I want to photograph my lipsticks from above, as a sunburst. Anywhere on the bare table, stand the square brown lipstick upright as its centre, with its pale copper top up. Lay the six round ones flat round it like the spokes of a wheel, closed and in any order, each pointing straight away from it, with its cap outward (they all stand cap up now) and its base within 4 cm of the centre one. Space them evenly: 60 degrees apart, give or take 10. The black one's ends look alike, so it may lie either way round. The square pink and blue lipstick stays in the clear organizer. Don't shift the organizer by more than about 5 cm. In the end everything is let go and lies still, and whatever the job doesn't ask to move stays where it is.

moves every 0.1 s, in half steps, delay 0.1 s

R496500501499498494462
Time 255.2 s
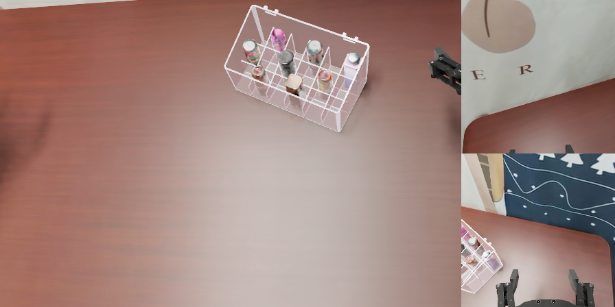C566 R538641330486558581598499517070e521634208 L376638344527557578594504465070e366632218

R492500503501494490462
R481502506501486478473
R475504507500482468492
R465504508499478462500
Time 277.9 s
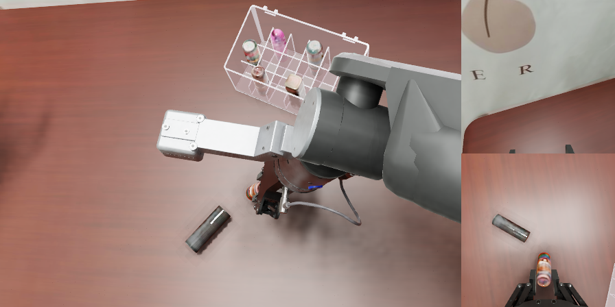C566 R474665298461592511526500597020e562574250 L376638344527557578594504465070e366632218

R508514499499500494500
R518514496497500488500
R523514493496500482500
R530520494495500478500
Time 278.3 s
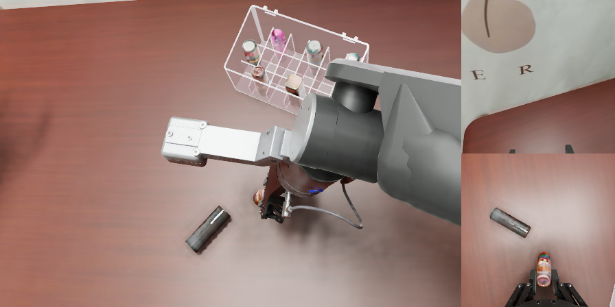C566 R476667297468594509526500597021e561575252 L376638344527557578594504465070e366632218

R529528490493500475500
R529536488491500475500
R521534489493498477500
R517532494493498479500
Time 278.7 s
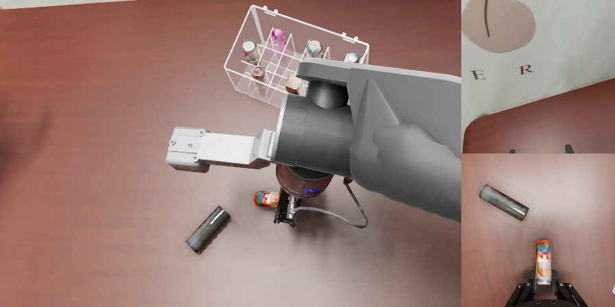C566 R482672296484599505526500597020e557575257 L376638344527557578594504465070e366632218

R510526497496500482500
R506522497496500486500
R502514498497500494514
R500508498498500498514e490484513
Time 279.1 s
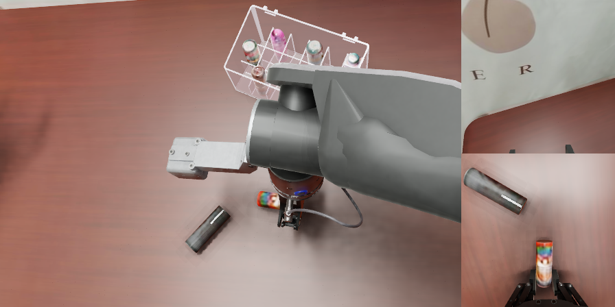C566 R484676296493600502526500597023e553576262 L376638344527557578594504465070e366632218

R500504498500500500511e493482511
R503498506
hold
hold
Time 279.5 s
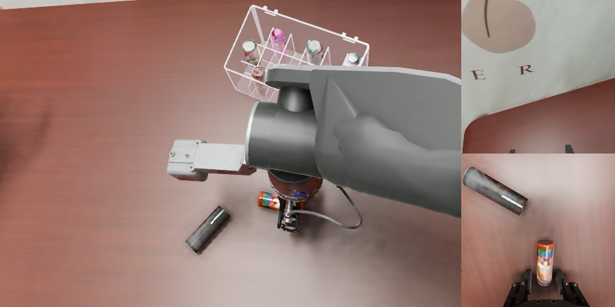C566 R484677295493600502526500597034e552574263 L376638344527557578594504465070e366632218

hold
R500488500
R500474502
R499440506500504498500
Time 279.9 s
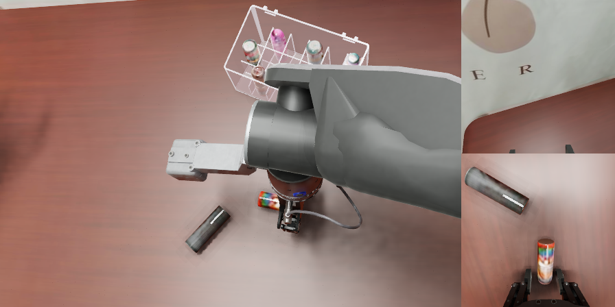C566 R484675295494600502526500597034e552572263 L376638344527557578594504465070e366632218

R498412512500508498500
R488406550502510500500e486438518
R482414583502512498500e464432537
R479440618503512496500
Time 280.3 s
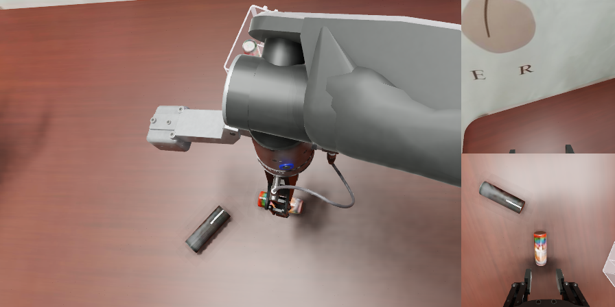C566 R482658302495600500533502594034e549565266 L376638344527557578594504465070e366632218

R474464626503512496500
R474484630503512496500
R472492629501512496500
R473496624499514494500e388478553
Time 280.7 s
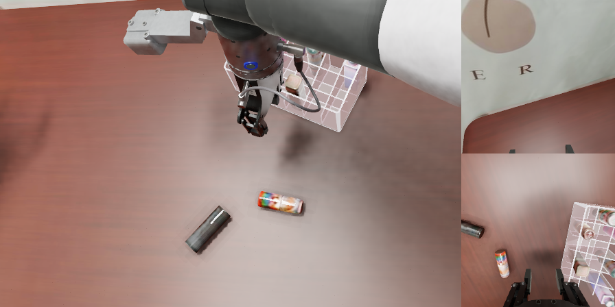C566 R477654326497600500541501591034e534559276 L376638344527557578594504465070e366632218

R473496622501512494500e377486546
R481496607503510494500
R485498587503508496500
R489502556502506498500
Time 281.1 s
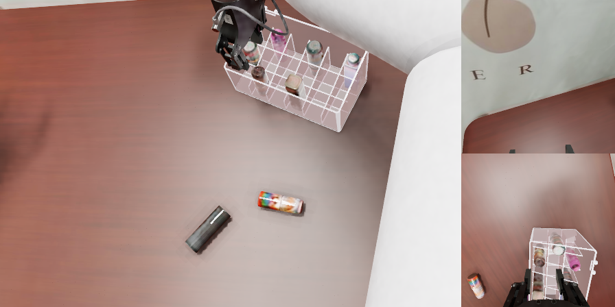C566 R472653347499600500548500588034e515558284 L376638344527557578594504465070e366632218

R492502535
R498502516
R499502506
hold
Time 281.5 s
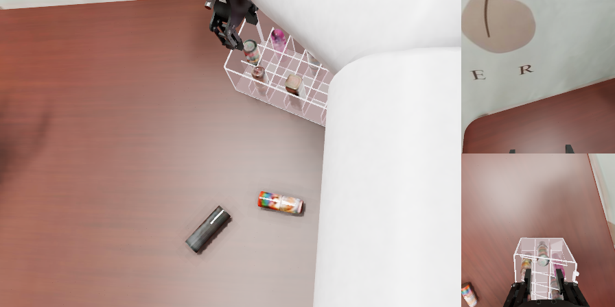C566 R471653351500600500549500587034e508560285 L376638344527557578594504465070e366632218

hold
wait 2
R500514502
R500528500
R502540498
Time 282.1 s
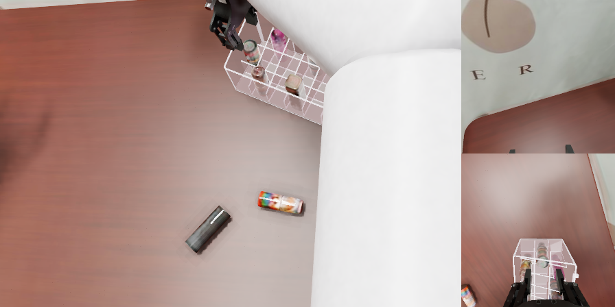C566 R471656351500600501549499587034e507562285 L376638344527557578594504465070e366632218

R500542498
R500536500
R500530500
R500518500500500498494
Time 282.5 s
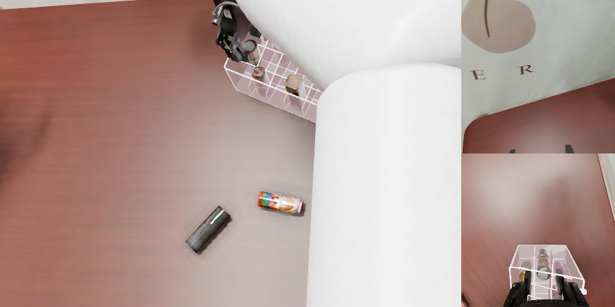C566 R471663351500600500549500587034e506566285 L376638344527557578594504465070e366632218

R500510498500500498495
R500504500500500500484
R502504500500500500487
R502502500500500500491
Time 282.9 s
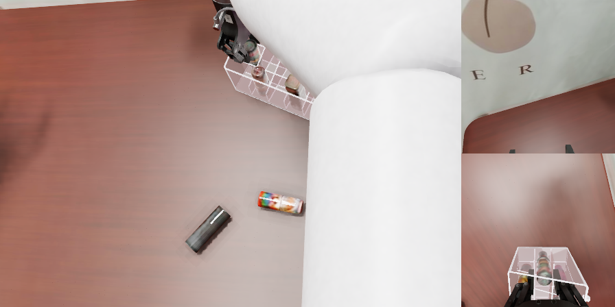C566 R471664351500600500549500587020e505567285 L376638344527557578594504465070e366632218

R502500500
R502494500
R502488500
R500476502500502500506
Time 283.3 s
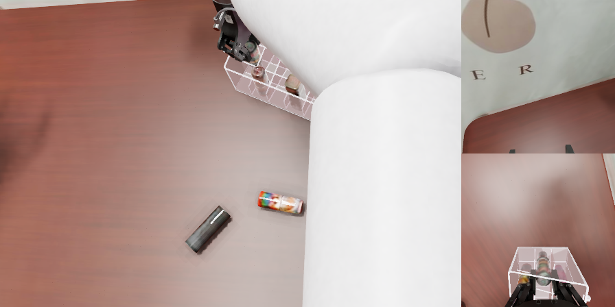C566 R471664351500600500549500587020e506566285 L376638344527557578594504465070e366632218

R500468502
R500460502
R498454502
R498446502
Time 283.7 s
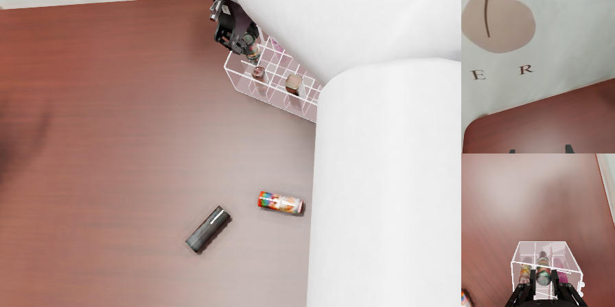C566 R471657351501600500550500587020e507562285 L376638344527557578594504465070e366632218

R498442502
R501442504
R501444504
R502456504
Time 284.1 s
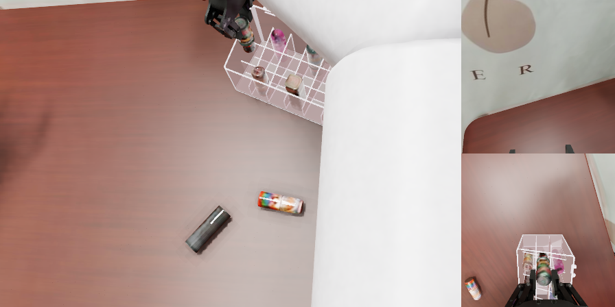C566 R471648351500600500550500587020e508557285 L376638344527557578594504465070e366632218

R502466504
R502482502
R502492502
hold
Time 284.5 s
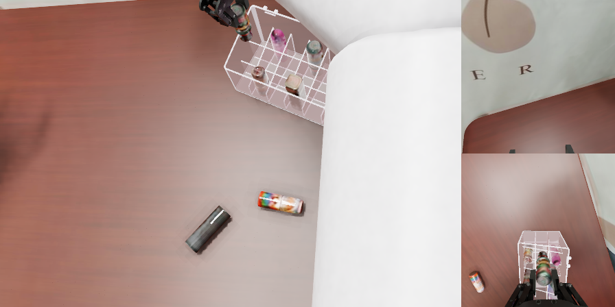C566 R471642351500600500549500587020e508553284 L376638344527557578594504465070e366632218

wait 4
R496498486500498498500
R491496473498496496500
R476490439497492494500
R471486411497488492500
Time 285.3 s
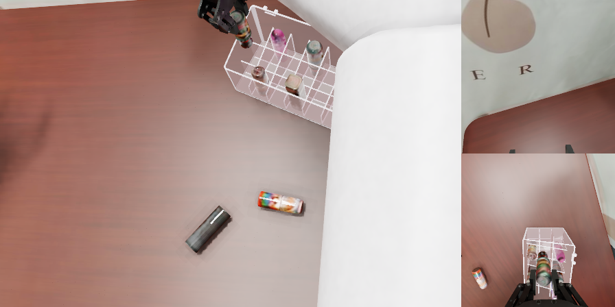C566 R470642345504600499548499588020e510550283 L376638344527557578594504465070e366632218

R461486386495484491500
R460488378495484491500
R458498372495482489500
R469504379496482484500e453426482
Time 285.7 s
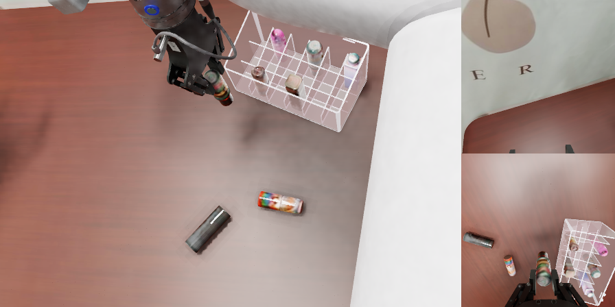C566 R462641321510599495540500592020e512544281 L376638344527557578594504465070e366632218

R473538395496482484500
R479566412498482484500
R487590441494484487500
R492598469493486489500e442548517
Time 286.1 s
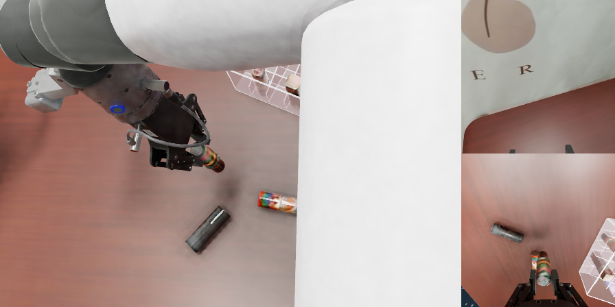C566 R458649305520598496530498595020e505540281 L376638344527557578594504465070e366632218

R497578488495494495500e457538511
R499554494
R498532500
R498522498
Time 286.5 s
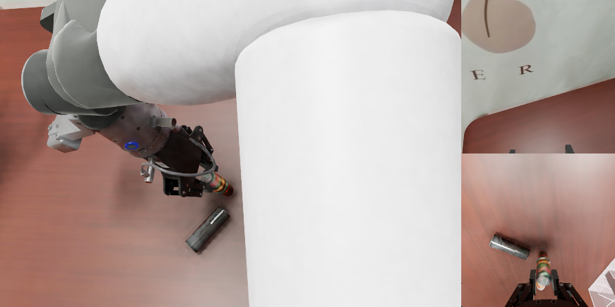C566 R458663302524597494526500597020e498547283 L376638344527557578594504465070e366632218

R486514504501500504500
R474510505501500506500
R465514508503500510500
R457520508503498512500
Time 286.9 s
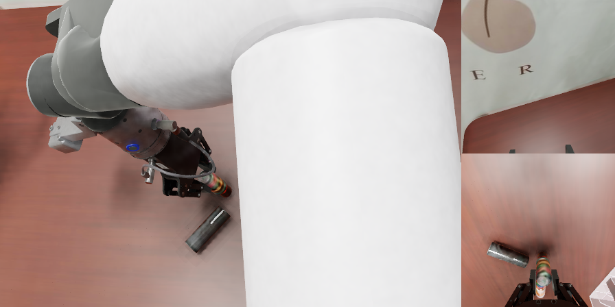C566 R454665304520598495526499597021e497550284 L376638344527557578594504465070e366632218

R458532505502500512500
R462540503502500512500e503546508
R474542501501500510500e511550507
R478542499500500512500
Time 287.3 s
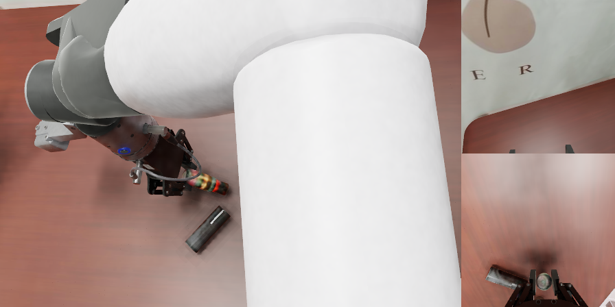C566 R447670306513599498525499597021e497555285 L376638344527557578594504465070e366632218

R484534498501500510500
R490528497501502506500
R496516497501500504514
R499508496498500502514
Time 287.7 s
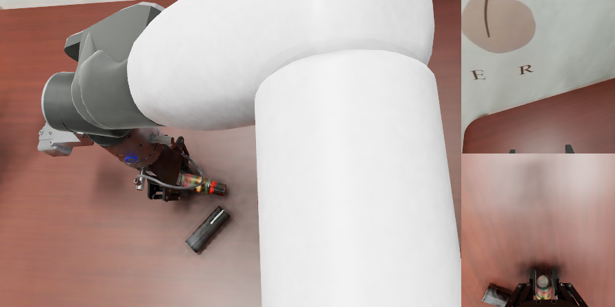C566 R444677306507600499526499597023e499561285 L376638344527557578594504465070e366632218

R500502498500500500511e508512501
Re506512501
R496502499
hold
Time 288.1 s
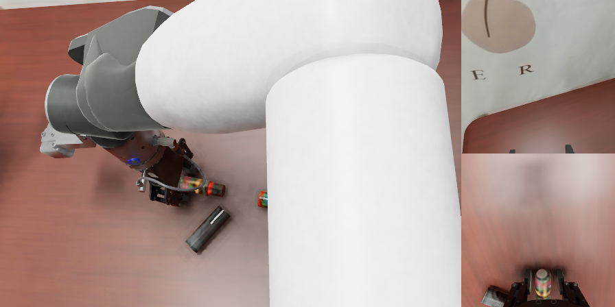C566 R444677306507600499526499597034e500562286 L376638344527557578594504465070e366632218

hold
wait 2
R498484500
R498468500
R503438506500482500500
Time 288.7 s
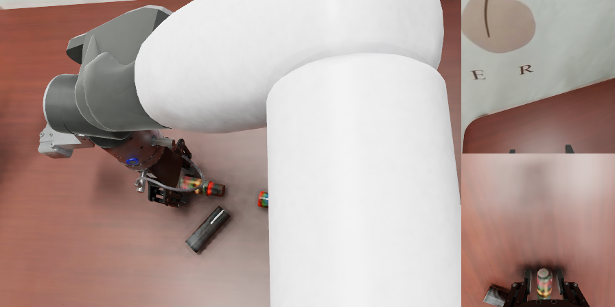C566 R444675306507600498525500597034e500560285 L376638344527557578594504465070e366632218

R507418511500462500500
R527418539502452500500
R546426563502448500500
R563448581504448498500e533460490
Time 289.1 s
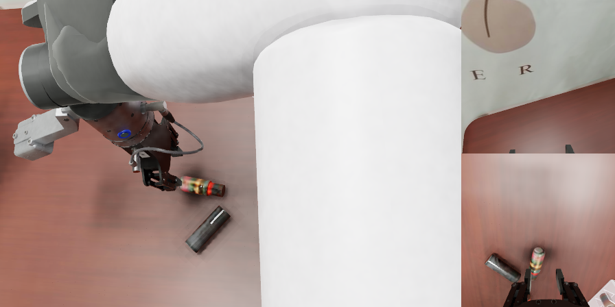C566 R448660311506600499492501600034e502547283 L376638344527557578594504465070e366632218

R570464590504450498500e544492496
R565484581498452500500
R569490582500450500500
R571490586502450500500e541528503
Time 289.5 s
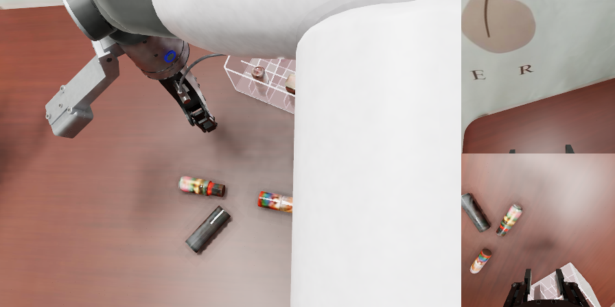C566 R460655328506600503454500589034e507545282 L376638344527557578594504465070e366632218

R572490588502450500500e545544506
R563498581498452502500
R565500581498452500500
R559500571500460498500e509546507
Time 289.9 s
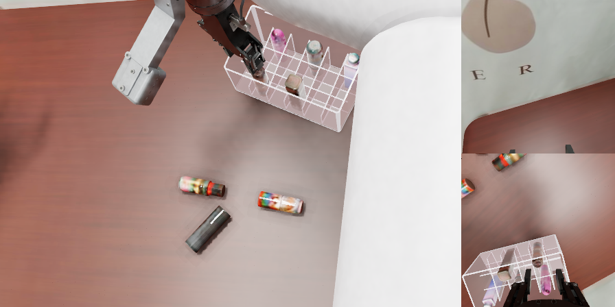C566 R474653345504600505424500565034e512551283 L376638344527557578594504465070e366632218

R550502558500468498500e507548507
R525506535499478504500
R519504524500488502500
R507502509
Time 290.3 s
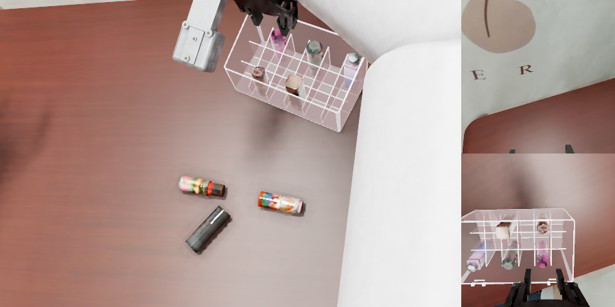C566 R481653354504600506413500550034e513557284 L376638344527557578594504465070e366632218

hold
hold
hold
R498514500
R498526500
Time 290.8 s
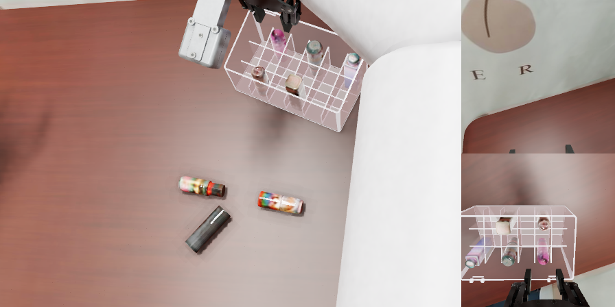C566 R481654354504600507413500550034e512558284 L376638344527557578594504465070e366632218

R498536498
R500536498
R500530498
R502524500e500528500
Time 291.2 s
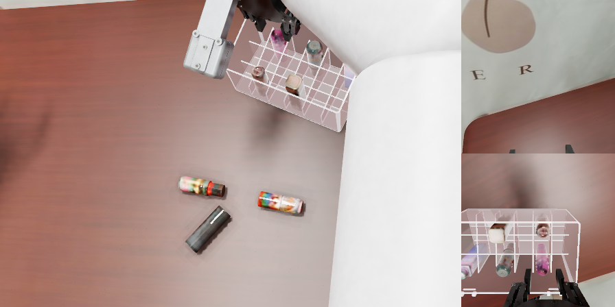C566 R481660354504600507413500550034e511562285 L376638344527557578594504465070e366632218

R502516500500498500493e502524500
R498512496498500502493
R500504500498500500482
R500500500500500500486
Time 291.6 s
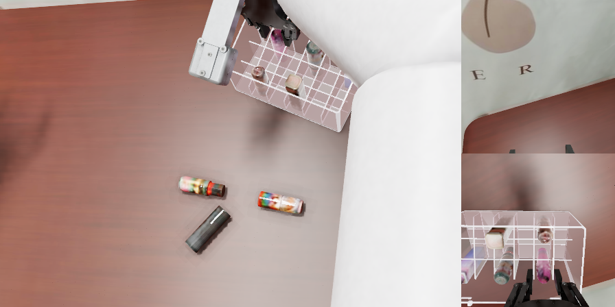C566 R481663354504600506413500549023e511565285 L376638344527557578594504465070e366632218

R498500500500500500491
R498500500500500500495
R498494500500500500495
R500488500500500500495
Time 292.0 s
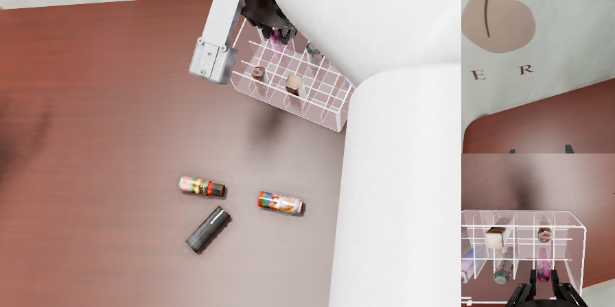C566 R481663354504600506413501549019e511565285 L376638344527557578594504465070e366632218

R500476500500500500505
R502468502
R501458504
R501452504
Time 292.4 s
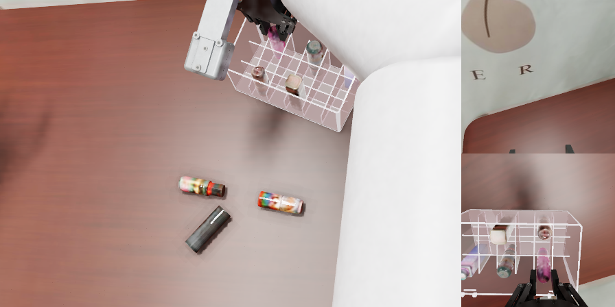C566 R481658354504600506413501548019e512562285 L376638344527557578594504465070e366632218

R501446504
R501442504
R502436504
R501430504
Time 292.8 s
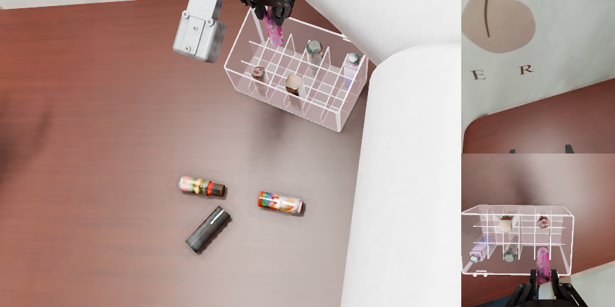C566 R481647354504600505413501549019e513556284 L376638344527557578594504465070e366632218

R501446504
R501462504
R502484500
R500492502e496484499
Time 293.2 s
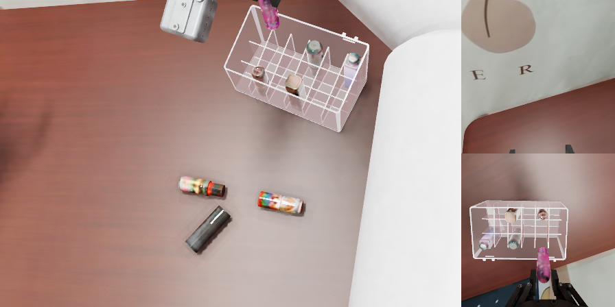C566 R481639354504600506413501549019e514552283 L376638344527557578594504465070e366632218

Re496488499
R504496503
R504498501
R502498502
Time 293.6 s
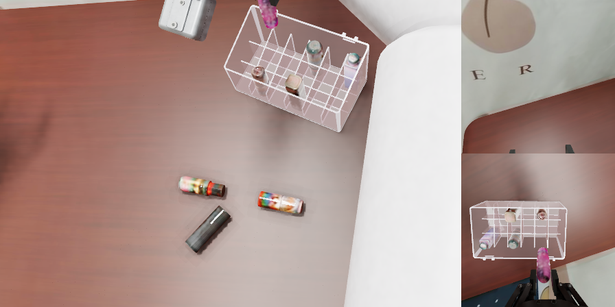C566 R481639354504600506413501549019e514551283 L376638344527557578594504465070e366632218

hold
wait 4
R496500486498496500500
R491500475496490501500
R477502444490478501500
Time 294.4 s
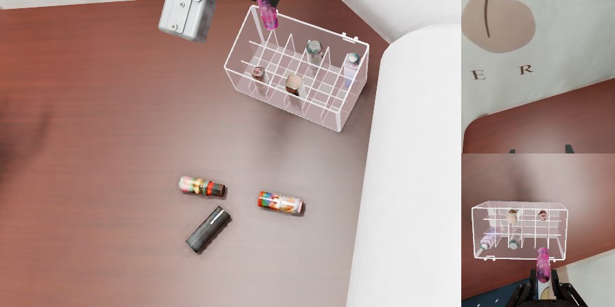C566 R480639352504600505411501546019e515550283 L376638344527557578594504465070e366632218

R466502422484468502500
R457504401480460504500
R454506393480458504500e505468491
R452512389480456503500e495470493
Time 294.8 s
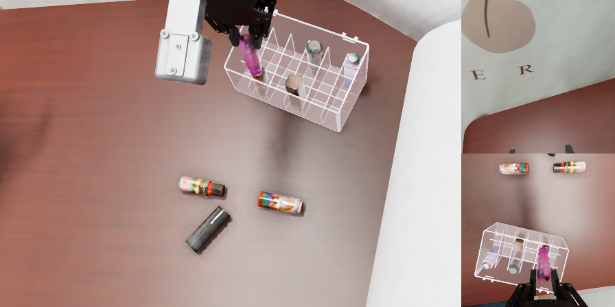C566 R472640333501600493402503521019e517547281 L376638344527557578594504465070e366632218

R456514393480456501500
R459538400480456503500
R460558410480456503500
R474578437480460503500
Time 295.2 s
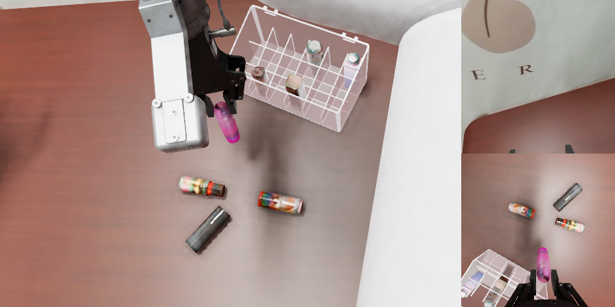C566 R465645316504598482400503494019e515546282 L376638344527557578594504465070e366632218

R484586466482464502500
R494574487488482502500
R493556491494496501500
R498534496498500502507
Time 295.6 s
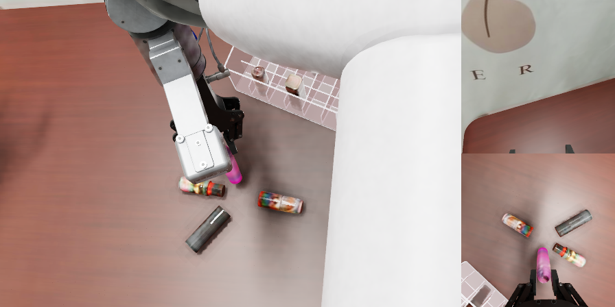C566 R463661310508596474403501474019e510557285 L376638344527557578594504465070e366632218

R498520496
R495514511502500502500
R491512523506500501500
R486518532511500505500
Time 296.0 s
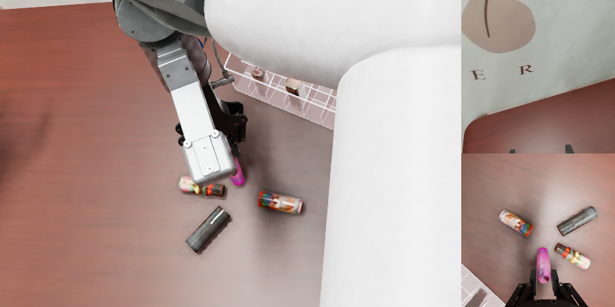C566 R462664313507597476403501474020e509561285 L376638344527557578594504465070e366632218

R486526536513500504500
R488536532513500504500
R488544530513500504500
R490546519511500505500e508548497
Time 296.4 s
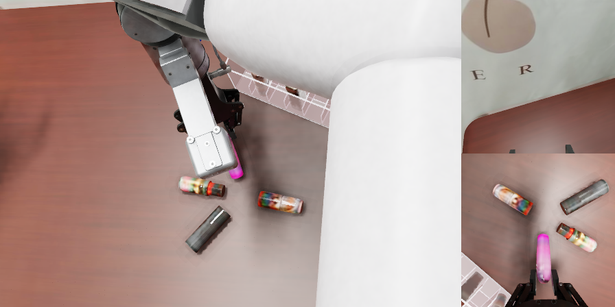C566 R460670321505599487404501474020e508565285 L376638344527557578594504465070e366632218

R492546513509500505500e510548497
R493534505507502505500
R494522501504502503500
R496510499502500502515
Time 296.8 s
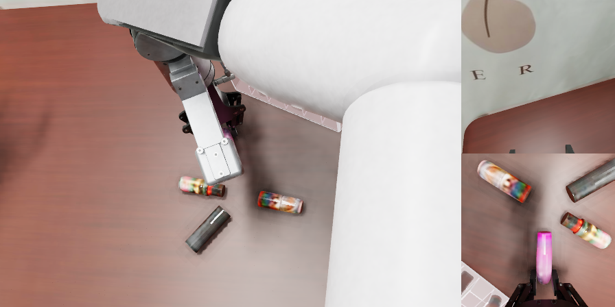C566 R459676324503600493403501474019e509571285 L376638344527557578594504465070e366632218

R498504498500500502515
R498502498500500502511
hold
hold
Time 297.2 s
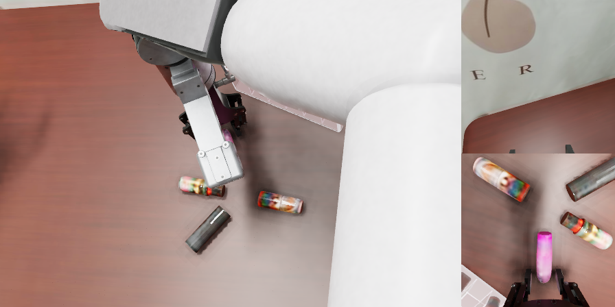C566 R459677324502600494403500474033e510571285 L376638344527557578594504465070e366632218

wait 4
R500484500
R500468500
R503432506502516498500
R505404507504532498500
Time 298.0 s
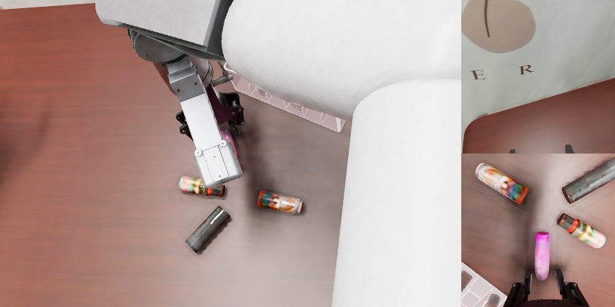C566 R458673323502600493403500476033e512569284 L376638344527557578594504465070e366632218

R528392527506538499500
R549396540508542499500
R580430560508546499500
R595462569506546499500
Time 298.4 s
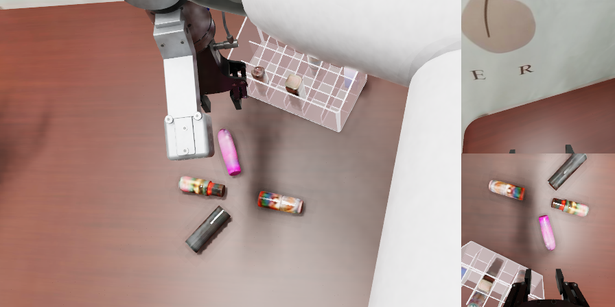C566 R466653329500600496400501508033e520558283 L376638344527557578594504465070e366632218

R608490571506548497500
R608500571506546497500
R592508557504538499500e512502497
R579512549502534500500e502502500
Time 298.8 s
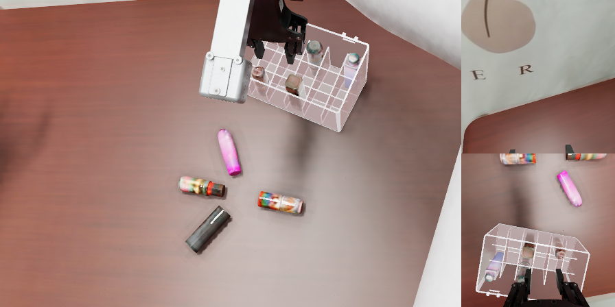C566 R486652342499600499408500538033e525557281 L376638344527557578594504465070e366632218

R555510533502522498500
R533508522502514498500
R513506508500506500500
R504502503
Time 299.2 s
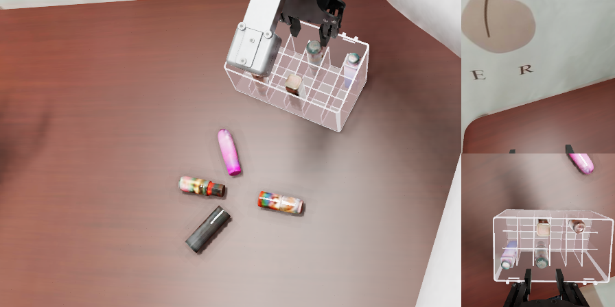C566 R494653347500600500413500549033e526558281 L376638344527557578594504465070e366632218

hold
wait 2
R500514498
R499528496
R499536496
